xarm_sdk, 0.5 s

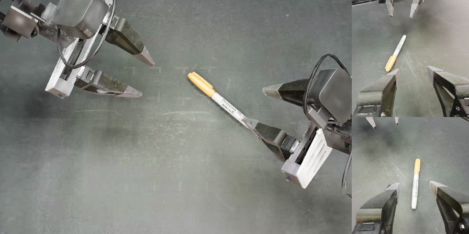R 68 -129 95, 47 74 -48, 84 -54 -1, 46. L 110 43 108, -30 -82 -48, -94 34 2, 46. Camera -126 -11 708, 28 0 -96, 2 -100 1
right.set_servo_cartesian([68.4, -128.6, 94.6, -178.5, -61.0, 56.0])
right.set_gripper_position(637)
left.set_servo_cartesian([110.4, 43.2, 107.9, 177.8, -61.3, -107.7])
left.set_gripper_position(628)

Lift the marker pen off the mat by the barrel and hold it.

right.set_servo_cartesian([80.0, -116.7, 46.6, -180.9, -55.0, 49.4])
right.set_gripper_position(602)
left.set_servo_cartesian([140.5, 3.6, 62.5, 178.8, -54.5, -113.8])
left.set_gripper_position(600)
